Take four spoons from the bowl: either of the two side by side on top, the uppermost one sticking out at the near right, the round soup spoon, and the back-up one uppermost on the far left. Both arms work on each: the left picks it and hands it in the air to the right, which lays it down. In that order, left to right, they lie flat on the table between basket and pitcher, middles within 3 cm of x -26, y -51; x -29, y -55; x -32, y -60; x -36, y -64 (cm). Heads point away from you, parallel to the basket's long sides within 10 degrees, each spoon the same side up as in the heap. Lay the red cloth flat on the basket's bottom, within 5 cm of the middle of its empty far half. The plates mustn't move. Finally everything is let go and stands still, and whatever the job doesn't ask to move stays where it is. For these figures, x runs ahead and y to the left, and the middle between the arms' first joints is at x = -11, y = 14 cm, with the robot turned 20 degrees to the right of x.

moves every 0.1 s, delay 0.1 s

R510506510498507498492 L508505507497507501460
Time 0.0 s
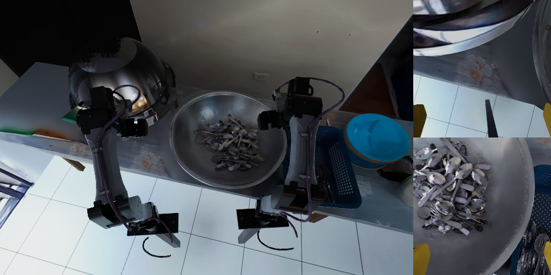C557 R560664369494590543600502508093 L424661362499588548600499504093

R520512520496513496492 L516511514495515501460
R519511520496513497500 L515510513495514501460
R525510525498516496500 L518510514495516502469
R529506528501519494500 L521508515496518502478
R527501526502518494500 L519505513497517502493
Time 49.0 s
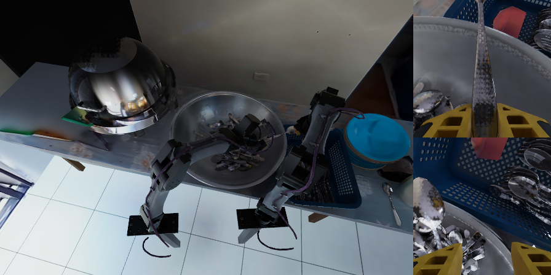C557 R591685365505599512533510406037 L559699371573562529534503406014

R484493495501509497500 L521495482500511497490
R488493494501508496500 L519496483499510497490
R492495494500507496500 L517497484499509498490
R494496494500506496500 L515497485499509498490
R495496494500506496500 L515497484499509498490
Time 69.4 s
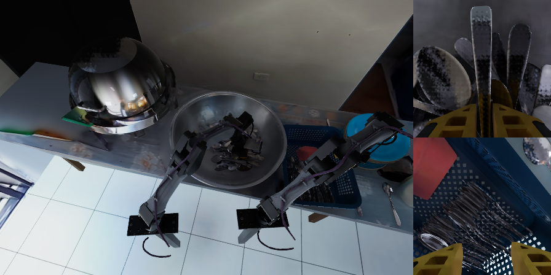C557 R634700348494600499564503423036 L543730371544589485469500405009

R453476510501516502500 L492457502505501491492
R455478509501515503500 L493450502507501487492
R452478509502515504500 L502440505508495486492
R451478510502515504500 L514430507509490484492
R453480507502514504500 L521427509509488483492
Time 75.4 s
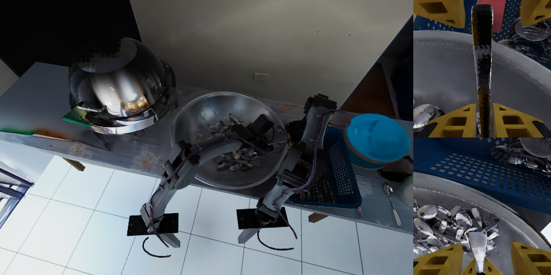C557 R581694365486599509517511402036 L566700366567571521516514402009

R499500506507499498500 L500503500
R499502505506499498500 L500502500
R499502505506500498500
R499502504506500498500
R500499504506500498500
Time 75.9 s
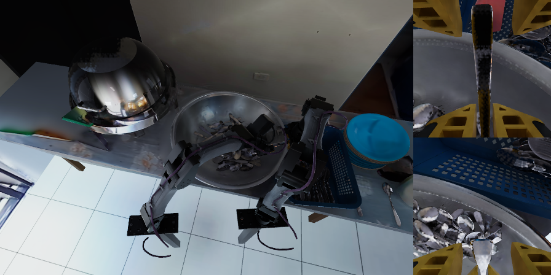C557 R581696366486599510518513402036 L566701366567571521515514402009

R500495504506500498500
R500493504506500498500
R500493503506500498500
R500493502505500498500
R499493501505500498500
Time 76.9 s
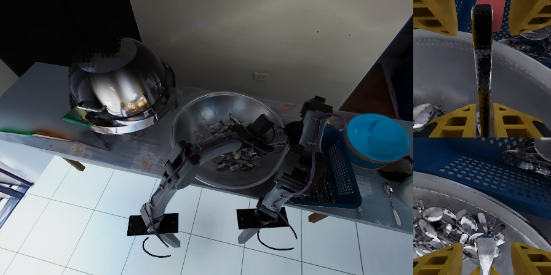C557 R581696367488598515519517403036 L566701366567571521515514402009

hold
R500501500500501500463
R500501500500501500463
R500500500500500500484
R500500500500500500486
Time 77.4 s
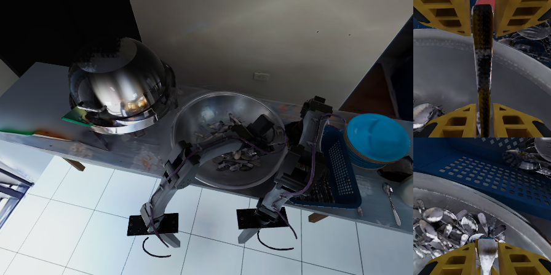C557 R581696367488598515518517403014 L566701366567571521515514402009

R500500500500500500486
R500500500500500500486
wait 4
L500500500500500500524
L500500500500500500524
L500500500500500500519
hold
hold
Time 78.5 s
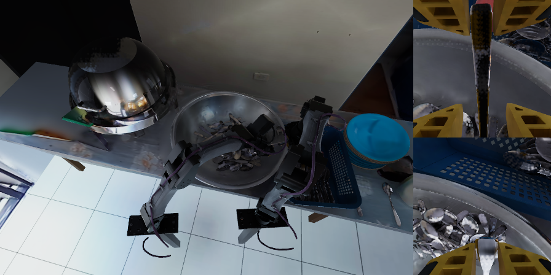C557 R581696367488598515518517403014 L566701366567571521515514402031

hold
L494487496
L487474493
L485469491
R514500496498508502490 L484467491501501501500
R527500492496516504490 L485465492503503501500
R538500487495523505490 L485468493503505502500
R544501484494526507490 L485472495503506503500
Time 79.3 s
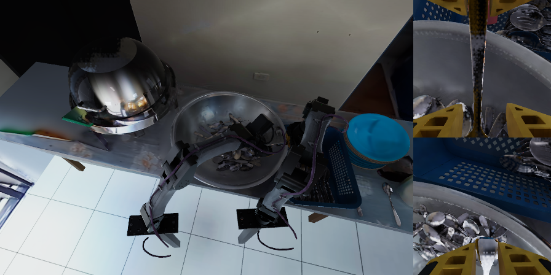C557 R585696366489598516511518402014 L563700364564575519513514402031

R542502481494526508490 L484474496502505504500
R539502479495526509490 L482478497502505504500
R538501477496526509490 L481482498501505505500
R537501476496526510490 L481487498500505505500
R525501483496519509490 L485484499500504503500
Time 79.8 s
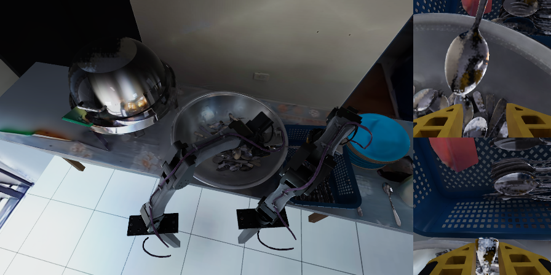C557 R602696358490598519476516404014 L559699363559579516506516401031

R524502482497519509490 L486487498500504503500
R525502479498520509490 L486491498499504504500
R521502482498517508490 L487491498499503503500
R526503479498519508490 L487493498498503504500
R527503478498520509490 L486498499498503505500
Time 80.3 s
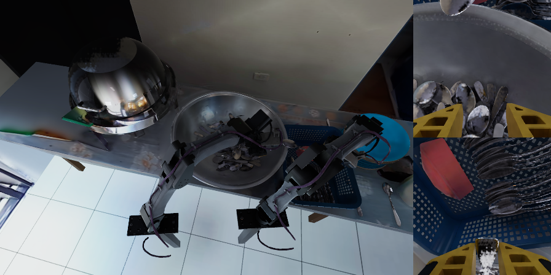C557 R613695350491597522452515414014 L556699363555582515500517401031

R522503482499516509490 L488497499498503504500
R526505478499519508490 L487503499497503505500
R526505476499520509490 L486507499497503506500
R522505480500517508490 L487506499497503505500
R526506477500519508490 L487509499496503506500
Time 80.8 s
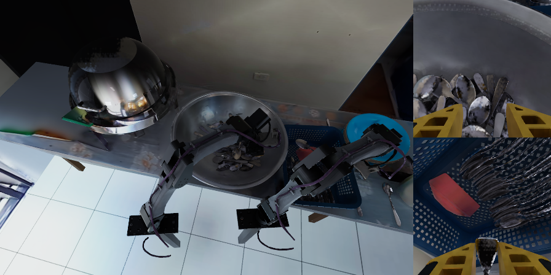C557 R623696343493596525433514427014 L553699363552585513496517402031

R527507476500520509490 L486511499496503507500
R524507480501517508490 L488510499496503506500
R526509477501519508490 L487511499496503507500
R526511476501520508490 L486510499496503507500
R526509479501518507490 L487509499496503506500
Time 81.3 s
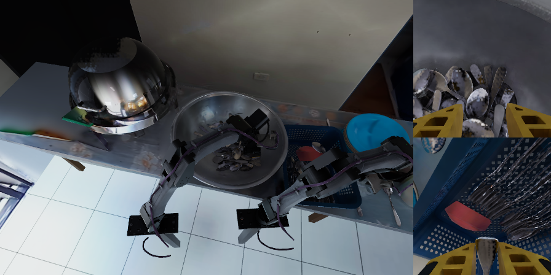C557 R633697334495596528418512444014 L550703363547588510491516402031

R529512477501519507490 L485510499496503506500
R531514476501520506490 L485511499496503507500
R528514478501518506490 L486510499496503506500
R531517476501519505490 L486512498496503507500
R534519476502520504490 L485512498496503507500
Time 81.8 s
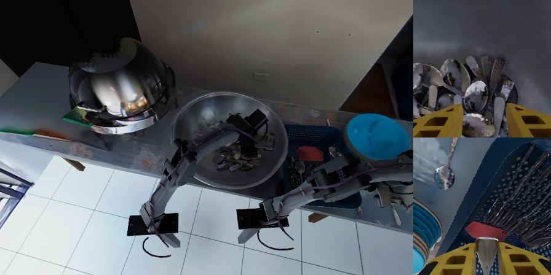C557 R642700325497595530407508465014 L547706363542590508487514402031

R534520477502519504490 L486511499496502507500
R535524476501519504490 L485511499496502507500
R536528476500519504490 L485511500496502508500
R536530475500519503490 L484511499496502508500
R535535475499518503490 L484511499496502508500
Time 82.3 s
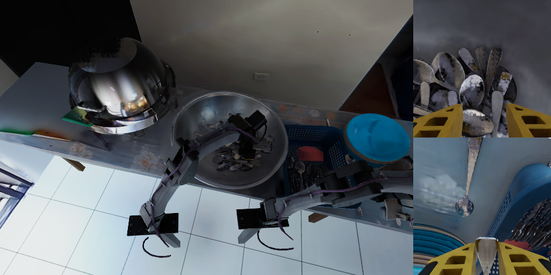C557 R652707316501595531401505487014 L545710363537593505482512402031

R533538475498518503490 L483511499496502508500
R533541476498517503490 L483511499496503508500
R527534480497513502490 L485508499496502507500
R525537481496512502490 L485508499496502506500
R522537482495510502490 L486507498496502506500
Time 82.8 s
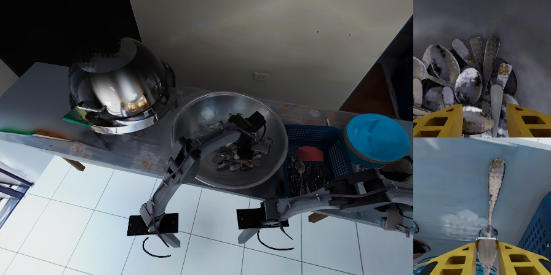C557 R661718310503595530400502505014 L543713363532595502478510403031

R522539482495509502490 L485508498496502506500
R519538482495509503490 L486508498496501507500
R516532482495508502490 L486507498496501506500
R512527484496506501490 L486507498496501506500
R509524486497504501490 L486506498496501506500
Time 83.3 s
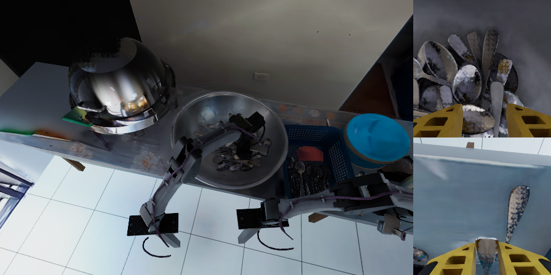C557 R666728308504596527401501512014 L542715364530595501475509404031

R506525487497503502490 L486507498496501506500
R503528488497503503490 L487507498496501506500
R500530488497503504490 L487506497496500506500
R498531488498503505490 L487505498496500506500
R497531489498502505490 L487505498496500506500
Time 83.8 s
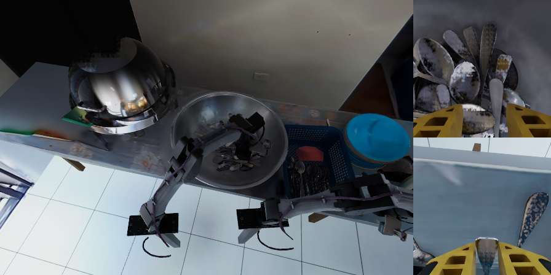C557 R669730307508596526401504513014 L540717364527596500473508404031

R497529489498502505490 L487504498496500505500
R497526489498502505490 L487503497496500505500
R497523489498502505490 L487503497496500504500
R496522489498502505490 L488502497496499504500
R496522489498502506490 L488503497496499504500
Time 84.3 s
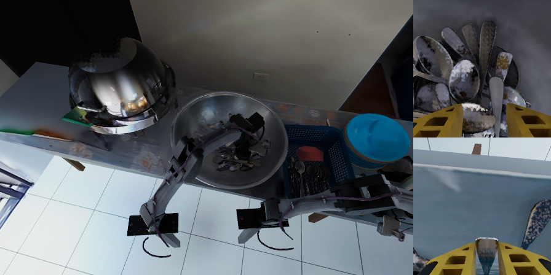C557 R669733307508596526401505513014 L540717364526597499472507404031

R496522489498502506490 L490502497497499504500
R496519490498502505490 L494502497498500503500
R498509493498501503490 L497501497
R500499497
R500498498
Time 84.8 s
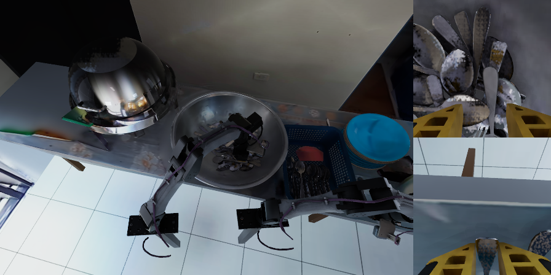C557 R668739305504597526401500515014 L537718363522597497472503404031

R500498498
R500498498
R500498498
hold
hold
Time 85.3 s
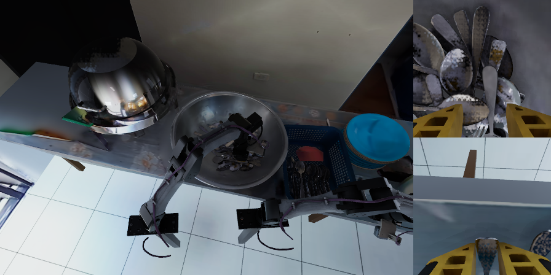C557 R668738304504597524401501515014 L537718363522597497472503404031

R498500500
R498500501
R498501501
R498501501
R498501501
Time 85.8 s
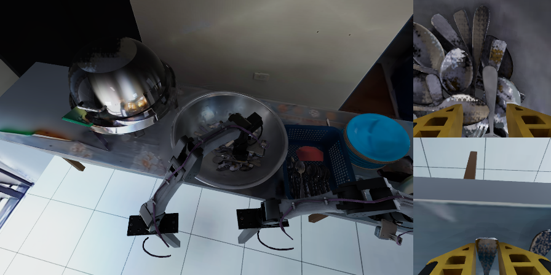C557 R668738304504597524401501515014 L537718363522597497472503404031

R498501501501500500514 L502503499499500500500
R498501501501500500514 L503507498
R498489502501500501513 L503510497498499501500
R498476501 L504513497
R495462505500499499500 L504514497498499502500
R493453508500497496500 L505513497498499502500
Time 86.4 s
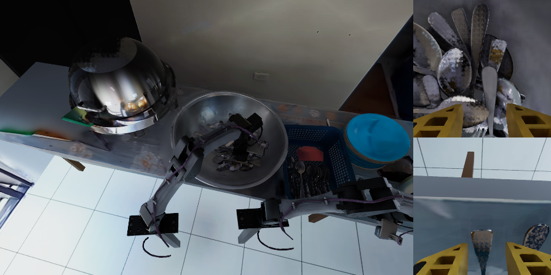C557 R668736304502597524401499515027 L537720363521598496472502404031

R488447511499496494500 L505511496498498502500
R491447510499496493500 L506507497
R488443513499494491500 L506505497
R483446516499492492500 L506506498499498501500
R478447517498491493500 L506507498
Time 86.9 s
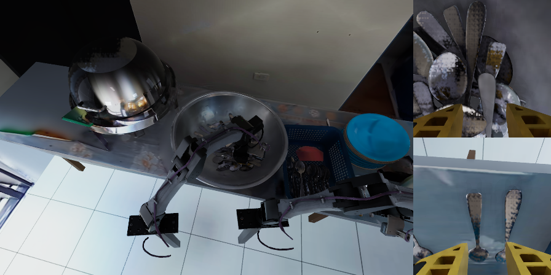C557 R665723305504597523401501514027 L537723363519598495472500404031

R481455515498492494500 L505507498
R478456515498491493500 L504508496498497502500
R474457515498490494500 L504508497498497502500
R470456515498490494500 L504509496498497502500
R475459514499491493500 L502508495498498502500
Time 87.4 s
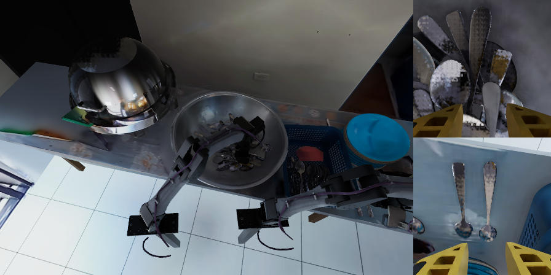C557 R658711310506598521400505507027 L539725363519598495473500404031

R475464513499491493500 L502508495498498502500
R477471511499491494500 L502509495498498502500
R478475510499491495500 L502511495497498503500
R480476510499492494500 L502510496498498502500
R483477509499493494500 L502508496498498502500
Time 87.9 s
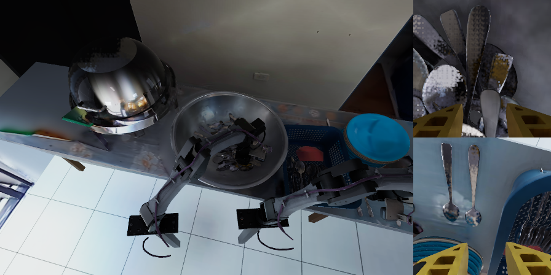C557 R651702314507598520400507499027 L539728363517598493473498404031

R485479508499493494500 L501506495498498502500
R487480507500493494500 L501507495498498502500
R487482507500494494500 L501507495498498502500
R488482507500494494500 L501506496498498502500
R488481508500494494500 L502506496498498502500
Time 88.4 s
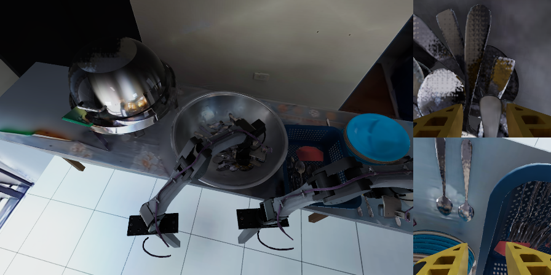C557 R647699315507598519400508496027 L539729362516598493474497404031

R490482507500494494500 L501505496
R492484505500495495500 L500504495
R493486504500496495500 L499503494
R494487504500496495500 L500503494
R495487505500496494500 L499503494
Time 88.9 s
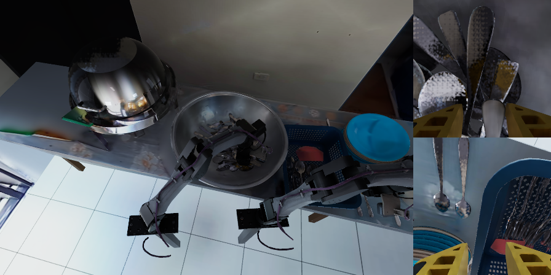C557 R645698316507598519401508494027 L540730363516598493474497403031

R495487505500496495500 L499503495
R497487504500497495500 L499502497
R500492502500498496500 L499502499
R501497501
R502501500
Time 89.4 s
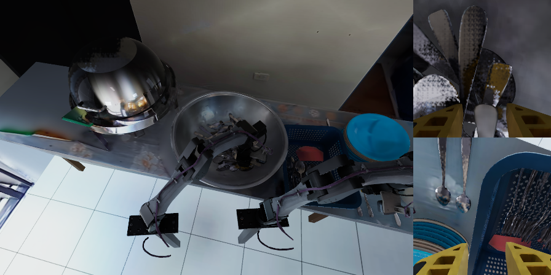C557 R643694317511598519401512491027 L540731361514599491475495403031

R502502501
R502502501
R502501501
R502501500
R503501500
R503501500
R503500500
R502500500
R502500500
hold
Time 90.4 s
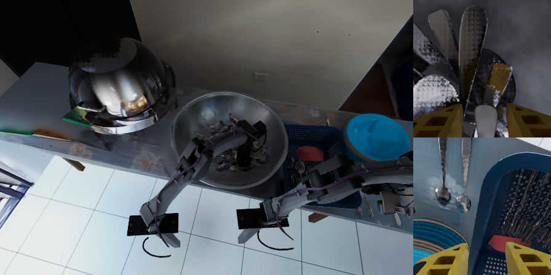C557 R644694317511598519401513490027 L540731361514599491476495403031

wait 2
R495497504500498500510 L500500500500501500468
R489494508500496500510 L500500501500500500468
R483490512500494499506 L500500500500500500486
R478487513499493499500 L500500500500500500486
R476484513500494498500 L498497495500505500486
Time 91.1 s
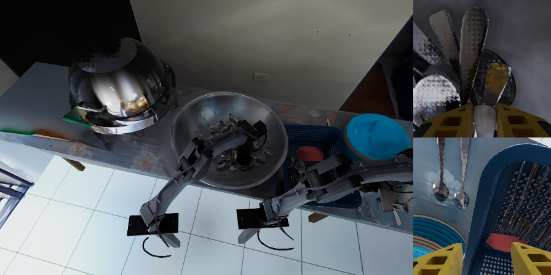C557 R642694320511598519402513487037 L540731361515599492476495403015

R476483511500494499500 L497494489500509500490
R475486510500494500500 L497479490500505500490
R475488509500494501500 L497464491500500500490
R477492506499495502500 L497461493
R476491506500495502500 L499456498500490496490
